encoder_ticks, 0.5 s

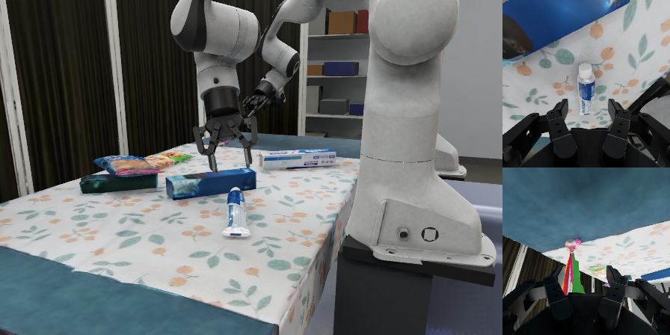R joints -14 36 -21 -104 68 108 -3, 599 -436 114, 35 69 -64, -90 44 -1, 63. L joints 6 3 -21 -149 19 125 -8, 322 210 95, -34 35 -88, -89 -43 17, 60. Camera -31 873 282, 41 -88 -25, -91 -42 -1
1885,2456,1810,860,2821,3277,2016,63,2115,2078,1809,349,2259,3467,1956,60

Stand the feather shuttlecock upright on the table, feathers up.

1852,2562,1852,960,2878,3254,2012,63,2115,2084,1809,352,2261,3467,1954,60
